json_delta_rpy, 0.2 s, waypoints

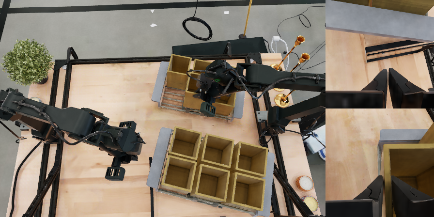R 81 -132 219, 16 61 -78, 97 -26 0, 6. L -147 88 250, -22 -45 -86, -97 20 14, 0. Camera -288 1 1034, 36 -1 -93, -4 -100 0

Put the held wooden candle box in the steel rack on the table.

{"right": {"grip": 0.00}, "left": {"position": {"x": -42.4, "y": -1.7, "z": -10.4}, "rotation": {"roll": 1.0, "pitch": 1.7, "yaw": -4.3}}}
